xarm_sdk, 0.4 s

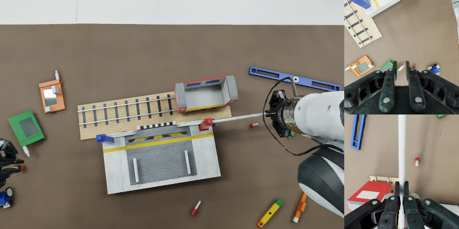R 565 -287 177, 18 0 -98, -97 -15 -17, 7. L 417 401 259, 0 0 -100, -95 31 0, 20. Camera 454 15 873, 15 -1 -99, 0 -100 1
right.set_servo_cartesian([565.0, -286.5, 176.6, -170.0, -1.6, -81.6])
right.set_gripper_position(73)
left.set_servo_cartesian([416.7, 401.1, 258.6, 179.9, -0.2, -107.8])
left.set_gripper_position(196)

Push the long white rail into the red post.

right.set_servo_cartesian([565.7, -279.0, 175.9, -169.8, -0.9, -81.6])
right.set_gripper_position(4)
left.set_servo_cartesian([416.8, 401.0, 258.7, 179.9, -0.1, -107.8])
left.set_gripper_position(198)
